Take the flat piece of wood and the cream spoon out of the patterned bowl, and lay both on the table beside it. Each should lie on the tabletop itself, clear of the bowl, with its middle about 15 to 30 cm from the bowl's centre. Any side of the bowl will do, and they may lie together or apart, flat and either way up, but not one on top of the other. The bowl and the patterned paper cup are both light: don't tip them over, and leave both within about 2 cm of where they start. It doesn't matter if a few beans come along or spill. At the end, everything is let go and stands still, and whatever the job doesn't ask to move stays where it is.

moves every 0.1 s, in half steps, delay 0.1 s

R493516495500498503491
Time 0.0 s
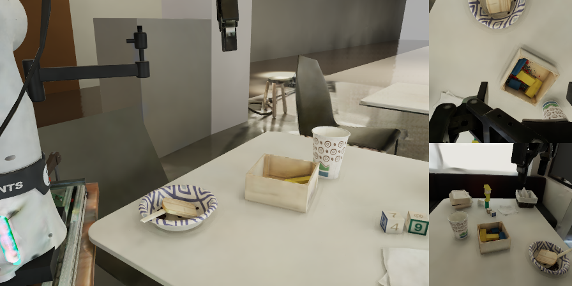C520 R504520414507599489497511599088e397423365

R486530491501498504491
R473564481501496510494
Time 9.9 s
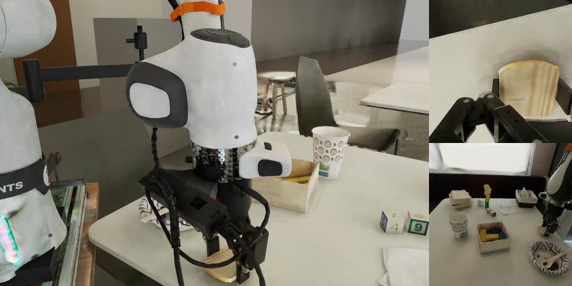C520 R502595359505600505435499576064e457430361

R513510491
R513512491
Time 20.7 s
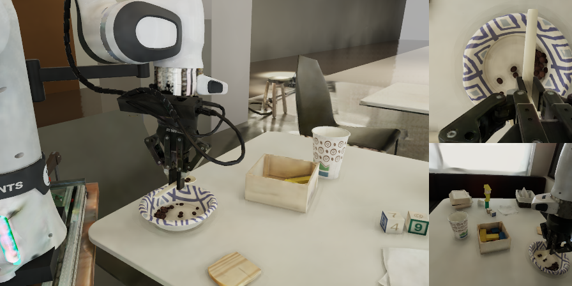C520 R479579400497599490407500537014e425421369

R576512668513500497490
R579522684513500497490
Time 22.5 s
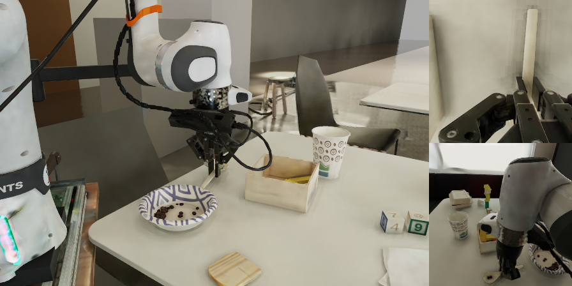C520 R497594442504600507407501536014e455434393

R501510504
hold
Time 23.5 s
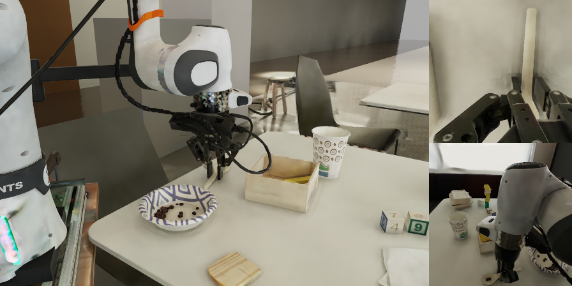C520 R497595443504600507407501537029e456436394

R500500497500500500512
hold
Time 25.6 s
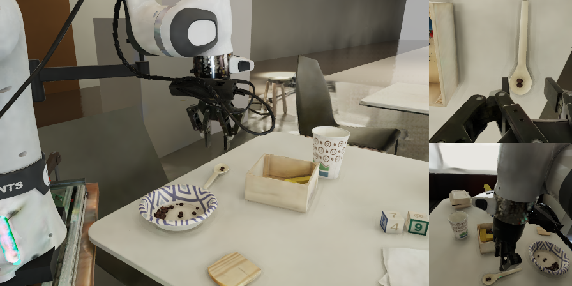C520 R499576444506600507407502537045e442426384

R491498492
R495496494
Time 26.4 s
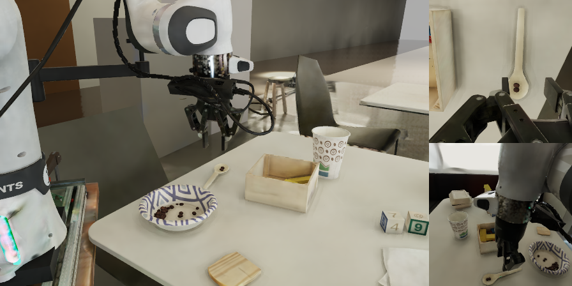C520 R497576443503600506407501537045e441426383

hold
hold
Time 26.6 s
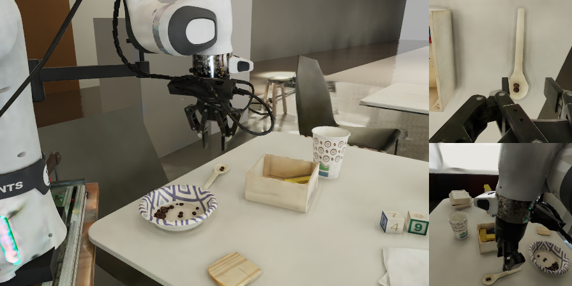C520 R497576443503600506407501537045e441426383

hold
hold
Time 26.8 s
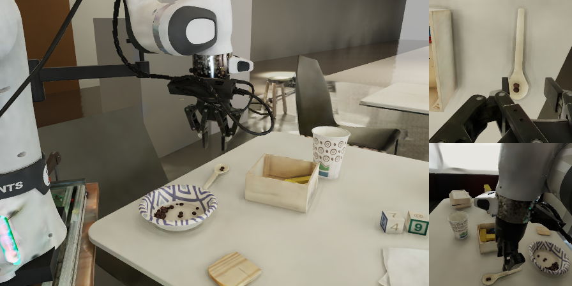C520 R497576443503600506407501537045e441426383

hold
hold
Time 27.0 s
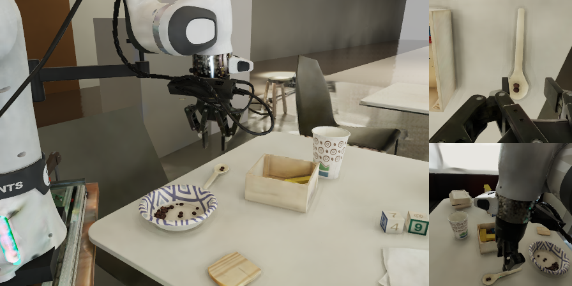C520 R497576443503600506407501537045e441426383

hold
hold
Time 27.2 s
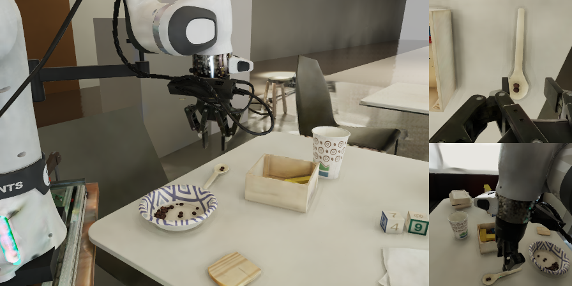C520 R497576443503600506407501537045e441426383

hold
hold
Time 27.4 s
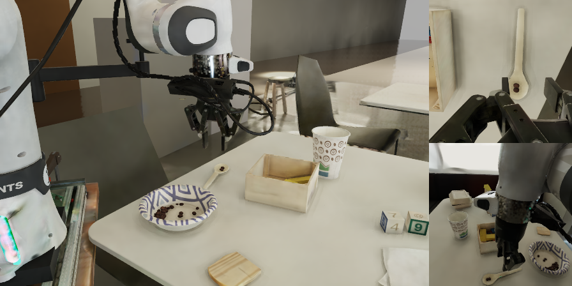C520 R497576443503600506407501537045e441426383

done
